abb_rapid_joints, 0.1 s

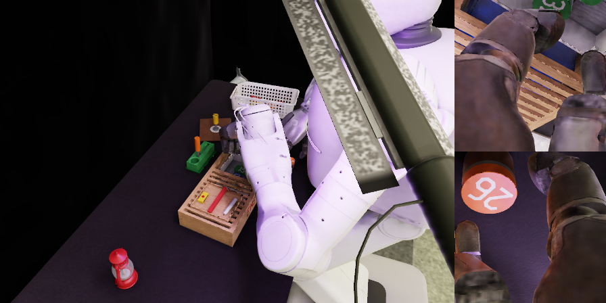R joints 68 -64 -19 132 -136 17 -21, 220 -107 46, 4 -5 -100, -76 -64 0, 50, tips -53 -65 201, -51 -127 202, -26 -77 96, -5 -81 91, 14 -87 80. L joints 35 -36 38 118 -124 47 -28, 351 24 112, -6 -8 -99, 96 -27 -3, 21, tips -41 81 194, -41 110 194, -22 72 103, -2 75 100, 16 82 88. Camera 82 756 804, 30 -69 -66, -91 -40 1
T_ROB_R: MoveAbsJ [67.5,-64.3,-19.3,132.0,-136.0,17.3,-20.7], vmax, fine, tool0;
T_ROB_R: g_MoveTo 50.0;
T_ROB_R: Set_thumb [-53.3,-65.0,201.5];
T_ROB_R: Set_index [-51.4,-127.1,201.8];
T_ROB_R: Set_middle [-25.6,-77.0,96.2];
T_ROB_R: Set_ring [-5.2,-81.2,91.4];
T_ROB_R: Set_little [14.0,-86.7,80.5];
T_ROB_L: MoveAbsJ [35.2,-35.9,37.6,118.5,-124.0,47.2,-28.1], vmax, fine, tool0;
T_ROB_L: g_MoveTo 20.5;
T_ROB_L: Set_thumb [-40.9,81.2,194.4];
T_ROB_L: Set_index [-40.5,110.0,194.2];
T_ROB_L: Set_middle [-21.9,71.9,103.0];
T_ROB_L: Set_ring [-2.0,75.2,100.1];
T_ROB_L: Set_little [16.2,82.2,87.7];

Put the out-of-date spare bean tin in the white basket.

T_ROB_R: MoveAbsJ [67.3,-63.6,-19.6,131.0,-136.1,16.7,-20.9], vmax, fine, tool0;
T_ROB_R: g_MoveTo 49.5;
T_ROB_L: g_MoveTo 21.3;
T_ROB_L: Set_little [16.1,82.4,87.6];
